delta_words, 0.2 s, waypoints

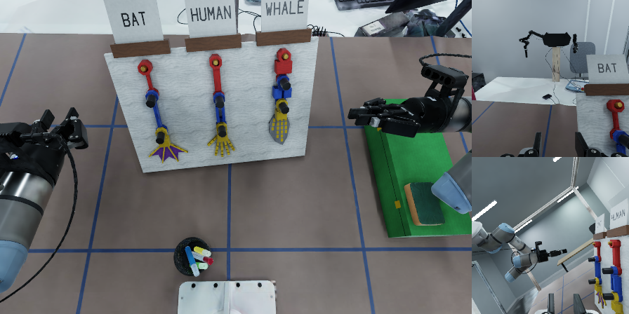R 260 468 261, -99 -8 -8, -11 56 82, 27. L -344 465 258, -12 37 92, 99 0 12, 44. Camera 797, 1 94 35, 100 -2 0

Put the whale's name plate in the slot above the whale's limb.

done
